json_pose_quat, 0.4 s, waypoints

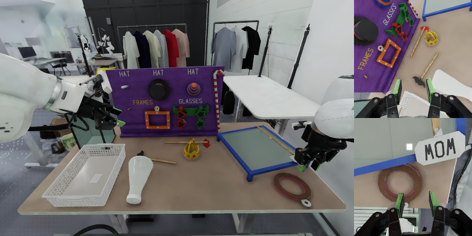R 358 -491 90, 3 0 -100, 8 -100 0, 46. L 413 201 298, 57 -50 -65, -82 -39 -42, 46. Camera -74 -17 558, 88 2 -48, 1 -100 -4
{"right": {"position": [0.358, -0.491, 0.090], "rotation": [0.002, 0.999, 0.041, 0.013], "gripper": 0.046}, "left": {"position": [0.413, 0.201, 0.298], "rotation": [0.028, 0.724, -0.551, 0.415], "gripper": 0.046}}

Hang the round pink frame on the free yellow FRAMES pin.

{"right": {"position": [0.352, -0.498, 0.084], "rotation": [0.001, 0.999, 0.046, -0.004]}, "left": {"position": [0.415, 0.200, 0.298], "rotation": [0.030, 0.721, -0.555, 0.414]}}
